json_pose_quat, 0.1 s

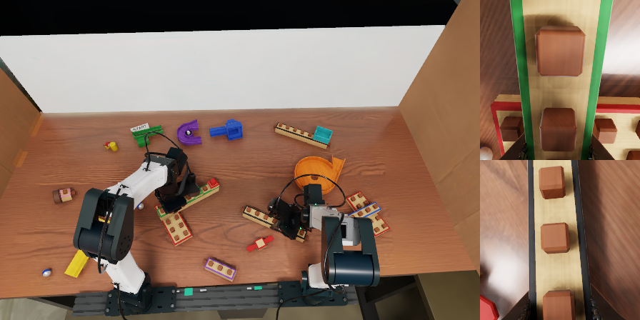R 223 -168 19, 25 58 -78, 89 -46 -5, 32. L 279 178 62, -1 7 -100, -86 -51 -3, 32. Camera -150 -30 964, 56 -2 -83, -4 -100 0
{"right": {"position": [0.223, -0.168, 0.019], "rotation": [0.193, -0.809, -0.484, -0.271], "gripper": 0.032}, "left": {"position": [0.279, 0.178, 0.062], "rotation": [0.027, -0.870, 0.492, 0.020], "gripper": 0.032}}

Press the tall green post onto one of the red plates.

{"right": {"position": [0.224, -0.168, 0.019], "rotation": [0.191, -0.802, -0.488, -0.286], "gripper": 0.000}, "left": {"position": [0.296, 0.179, 0.075], "rotation": [0.039, -0.808, 0.587, 0.008], "gripper": 0.000}}
